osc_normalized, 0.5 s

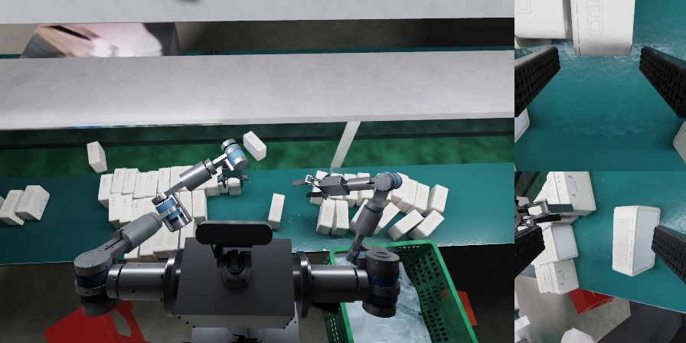R 440 -227 240, 28 69 -67, -13 -66 -74, 92. L 529 62 107, 10 1 -100, 10 -99 0, 72. Camera -185 -38 1352, 54 -1 -84, 1 -100 2

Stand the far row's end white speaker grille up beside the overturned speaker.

[0.000, 0.000, 0.000, 0.000, 0.000, 0.000, -1.00, -0.008, -0.004, -0.021, 0.001, 0.023, -0.002, -0.56]
